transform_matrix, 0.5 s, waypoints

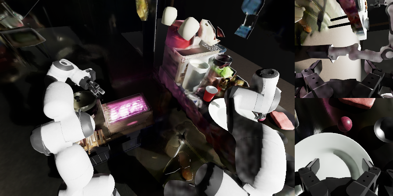R 401 -613 525, 16 -39 -90, -95 -31 -4, 85. L 450 271 525, -39 -82 -41, -31 -31 90, 85. Camera -129 -28 1114, 71 3 -71, 6 -100 3
right matrix: 0.263 -0.951 0.164 0.401 -0.866 -0.308 -0.394 -0.613 0.425 -0.038 -0.904 0.525; gripper: 0.085
left matrix: 0.869 -0.309 -0.387 0.450 -0.476 -0.307 -0.824 0.271 0.136 0.900 -0.413 0.525; gripper: 0.085

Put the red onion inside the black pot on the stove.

right matrix: 0.315 -0.932 0.179 0.424 -0.813 -0.362 -0.456 -0.691 0.490 -0.001 -0.872 0.522
left matrix: 0.920 -0.118 -0.373 0.475 -0.391 -0.213 -0.896 0.276 0.026 0.970 -0.242 0.542
